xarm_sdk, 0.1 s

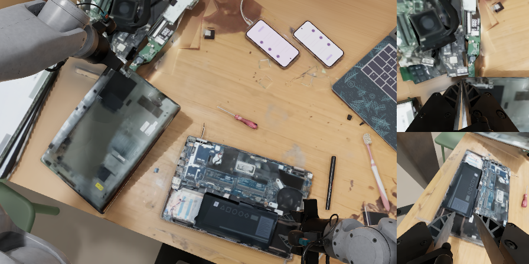R 228 -142 78, -2 52 -85, 91 36 19, 35. L 451 380 88, 23 -7 -97, -28 -96 1, 2. Camera 147 28 997, 23 9 -97, 36 -93 0
right.set_servo_cartesian([227.9, -142.5, 78.3, 167.2, -28.8, 117.6])
right.set_gripper_position(356)
left.set_servo_cartesian([451.3, 380.4, 87.7, 179.5, -13.9, -16.1])
left.set_gripper_position(22)

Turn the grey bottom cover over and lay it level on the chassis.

right.set_servo_cartesian([230.1, -140.6, 81.1, 162.4, -29.4, 123.0])
right.set_gripper_position(370)
left.set_servo_cartesian([460.8, 345.9, 86.6, 179.2, -13.4, -21.6])
left.set_gripper_position(0)
